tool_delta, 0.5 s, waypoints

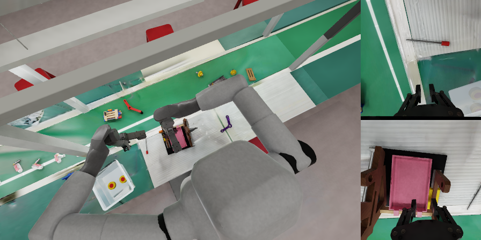R -55 929 186, 4 99 -12, -89 -1 -46, 31. L -295 915 132, 5 100 2, 32 1 -95, 18. Camera 1014, 0 96 29, 100 0 0

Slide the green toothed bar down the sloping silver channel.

R438431451504481452501 L500500500500500500499
